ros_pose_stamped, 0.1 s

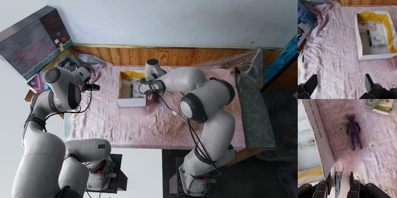R 495 -4 154, 0 0 -100, -19 -98 -1, 34. L 351 356 398, 47 -3 -88, 0 -100 4, 89. Camera -194 -16 1157, 55 2 -84, 5 -100 1
right_pose: {position: {x: 0.4952, y: -0.0037, z: 0.1536}, orientation: {x: -0.996, y: 0.094, z: -0.002, w: 0.002}}
right_gripper: {position: 0.0337}
left_pose: {position: {x: 0.3509, y: 0.3562, z: 0.3980}, orientation: {x: 0.970, y: 0.006, z: 0.243, w: 0.018}}
left_gripper: {position: 0.0891}

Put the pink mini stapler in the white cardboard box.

right_pose: {position: {x: 0.5021, y: 0.0271, z: 0.1641}, orientation: {x: -0.997, y: 0.073, z: 0.001, w: -0.003}}
right_gripper: {position: 0.0000}
left_gripper: {position: 0.0892}
